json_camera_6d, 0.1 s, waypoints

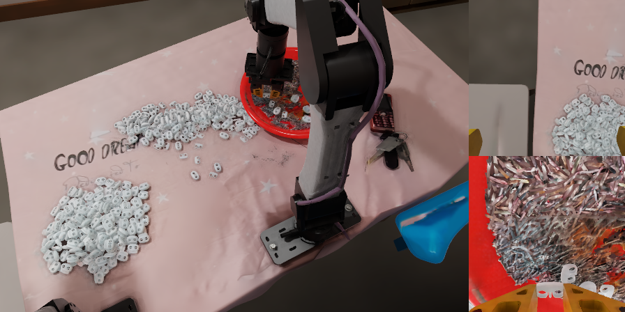R 74 -145 820, 1 50 87, 99 12 -9, 16. L -422 -25 460, -21 2 98, 90 -39 20, 94. Camera 699, 0 -47 -88
{"right": {"position": [0.074, -0.145, 0.820], "rotation": [0.151, -0.859, 0.489, 0.988, 0.125, -0.086], "gripper": 0.016}, "left": {"position": [-0.422, -0.025, 0.460], "rotation": [-0.387, -0.920, -0.066, 0.897, -0.393, 0.204], "gripper": 0.094}}

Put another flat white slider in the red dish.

{"right": {"position": [0.077, -0.149, 0.841], "rotation": [0.082, -0.872, 0.483, 0.997, 0.072, -0.038], "gripper": 0.003}, "left": {"position": [-0.421, -0.025, 0.460], "rotation": [-0.387, -0.920, -0.066, 0.897, -0.393, 0.204], "gripper": 0.094}}
